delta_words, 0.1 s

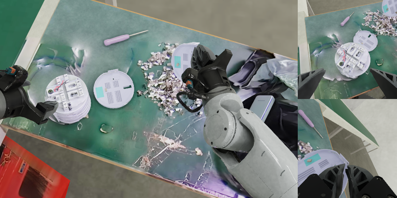R 121 939 517, -21 33 92, 52 -76 39, 8. L -243 917 397, 37 80 48, 79 0 -61, 79. Camera 1062, 0 92 39, 100 0 0

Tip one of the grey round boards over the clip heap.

R left 10 up 8 tipaway 9 ccw 6 tipright 14 close 8 L right 0 tipaway 0
